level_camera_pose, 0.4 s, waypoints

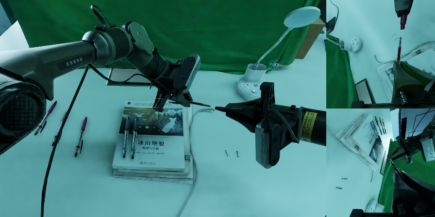R 171 331 309, -70 39 59, -23 -91 34, 10. L 78 373 379, 64 77 4, -43 40 -81, 8. Camera 518, 3 73 68, 100 -4 0
R543583327430539559477409534010 L520593345564577504457540419008

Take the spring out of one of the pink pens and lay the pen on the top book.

R567577332455521587499403523000 L534607348549584521437551442000
